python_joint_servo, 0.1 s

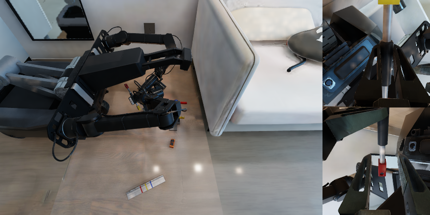R joints 62 88 -37 -11 -4 81, 96 -27 263, -50 64 -59, -76 -65 -6, 31. L joints -43 106 -53 -3 -30 -32, 90 2 200, -61 -74 -28, 50 -64 59, 14. Camera 287 -663 980, -2 61 -79, 100 5 1
right.servo_j([1.081, 1.540, -0.641, -0.199, -0.077, 1.413])
right.gripper.move(0.031)
left.servo_j([-0.743, 1.856, -0.932, -0.058, -0.519, -0.550])
left.gripper.move(0.014)

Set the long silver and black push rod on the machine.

left.servo_j([-0.747, 1.857, -0.933, -0.051, -0.526, -0.549])
left.gripper.move(0.000)
